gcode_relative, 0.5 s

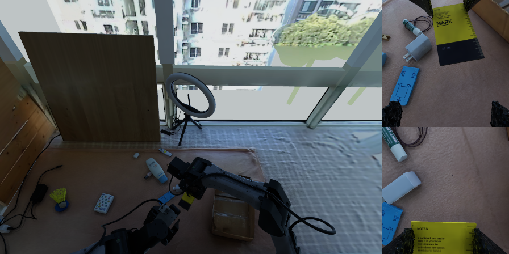R 267 28 118, 24 -3 -97, -51 -86 -9, 49. L 159 120 133, 67 -45 -59, -64 -75 -15, 72. Camera -89 73 902, 68 -4 -73, -3 -100 3

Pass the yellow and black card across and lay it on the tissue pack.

T1 G91 G1 X-0.9 Y-1.1 Z-0.2 A-0.4 B0.0 C0.2 S45.0
T2 G91 G1 X-12.2 Y-18.7 Z-0.9 A-0.8 B-3.3 C0.4 S71.7
